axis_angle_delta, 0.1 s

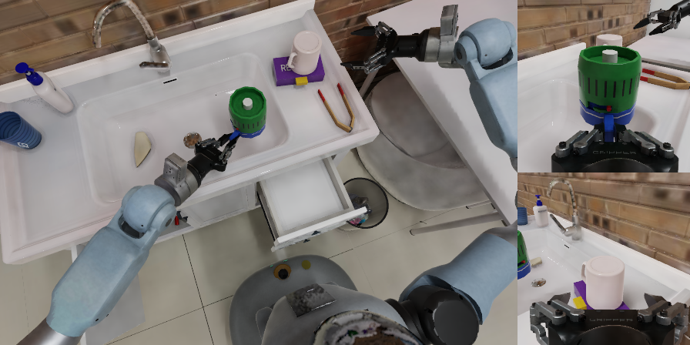R 629 -326 709, 59 70 -41, 76 -65 0, 103. L 523 21 640, 51 -75 -43, -83 -56 0, 14. Camera 201 73 1339, 28 -10 -95, -34 -94 0

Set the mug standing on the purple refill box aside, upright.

right position: 0.4 -0.1 0.0; rotation: -0.57 0.03 -0.82 0.2; gripper: 10.3
left position: 0.7 0.1 -0.2; rotation: 0.02 0.06 1.00 0.5; gripper: 0.0
